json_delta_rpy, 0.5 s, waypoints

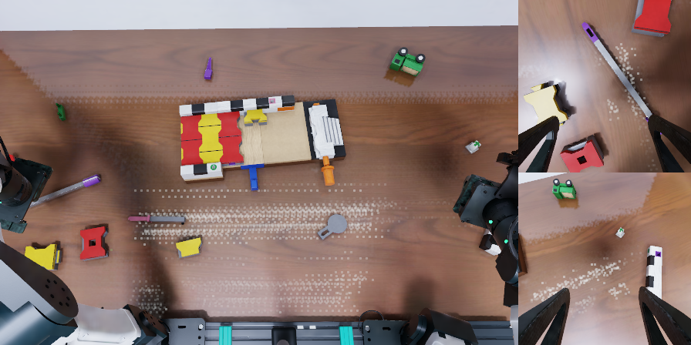R 247 -338 205, 67 -24 -70, -33 -94 1, 63. L 255 505 107, 6 30 -95, 97 -23 -1, 84. Camera 54 30 794, 35 2 -93, 0 -100 -2

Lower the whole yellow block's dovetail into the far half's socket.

{"right": {"grip": 0.68}, "left": {"position": {"x": -90.8, "y": 16.9, "z": -13.6}, "rotation": {"roll": -2.5, "pitch": 0.1, "yaw": 16.3}}}
